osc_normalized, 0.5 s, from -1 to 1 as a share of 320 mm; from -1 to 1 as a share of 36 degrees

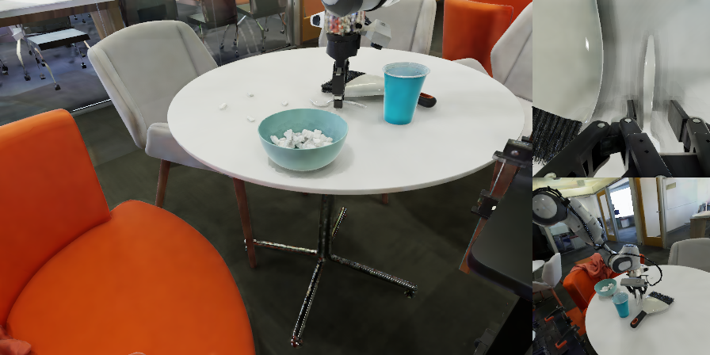R 616 -113 17, -1 1 -100, -45 89 2, 36. Camera 175 601 372, 58 -57 -58, -73 -68 -7

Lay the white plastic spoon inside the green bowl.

[0.000, -0.001, -0.001, 0.000, 0.000, 0.000, 0.19]
